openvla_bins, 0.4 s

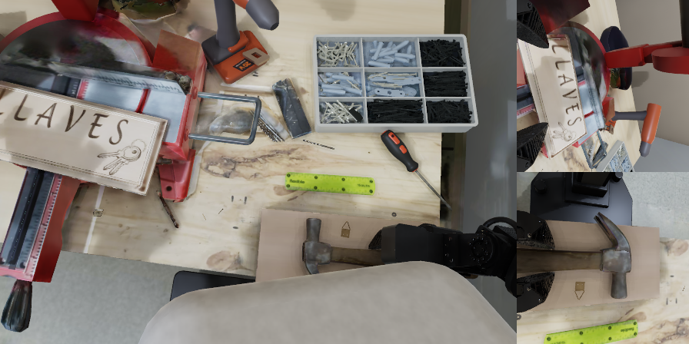R 194 145 725, -39 19 90, 10 -96 25, 31. L -395 -24 538, 41 -53 75, 87 47 -14, 92. Camera 776, 0 -26 -97

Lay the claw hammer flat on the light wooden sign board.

128 129 130 128 128 126 133 128 128 128 128 128 128 255
